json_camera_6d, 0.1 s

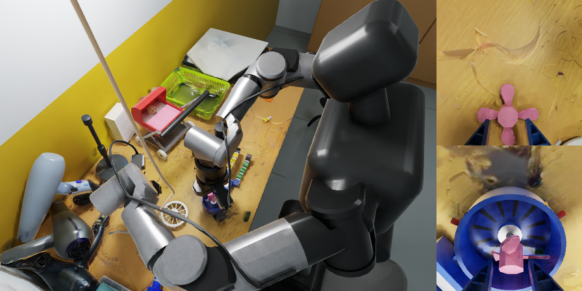R -27 166 906, 0 59 81, -86 42 -30, 29. L -241 164 878, -7 21 98, 99 -13 9, 28. Camera 866, 0 -59 -81
{"right": {"position": [-0.027, 0.166, 0.906], "rotation": [0.517, 0.688, -0.509, -0.856, 0.419, -0.304], "gripper": 0.029}, "left": {"position": [-0.241, 0.164, 0.878], "rotation": [-0.151, -0.969, 0.194, 0.986, -0.135, 0.095], "gripper": 0.028}}

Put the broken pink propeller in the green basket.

{"right": {"position": [-0.028, 0.168, 0.909], "rotation": [0.516, 0.688, -0.510, -0.857, 0.417, -0.304], "gripper": 0.026}, "left": {"position": [-0.241, 0.164, 0.878], "rotation": [-0.152, -0.969, 0.193, 0.986, -0.136, 0.095], "gripper": 0.028}}
